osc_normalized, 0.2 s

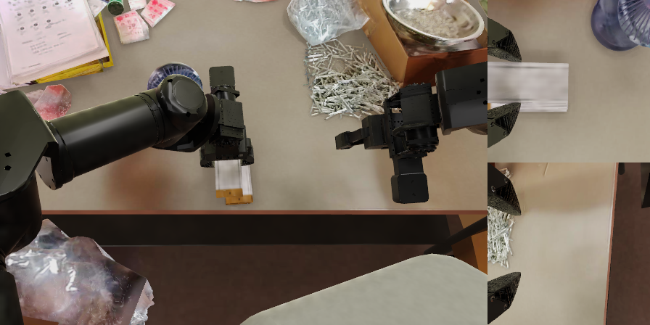R 510 -218 121, 34 0 -94, 0 100 0, 77. L 514 72 63, 18 0 -98, -1 -100 0, 57. Camera 135 64 815, 45 -3 -89, -8 -100 0

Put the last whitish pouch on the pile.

[0.000, 0.000, 0.000, 0.000, 0.000, 0.000, -0.68, 0.000, -0.011, -0.017, 0.000, 0.000, 0.000, 0.12]
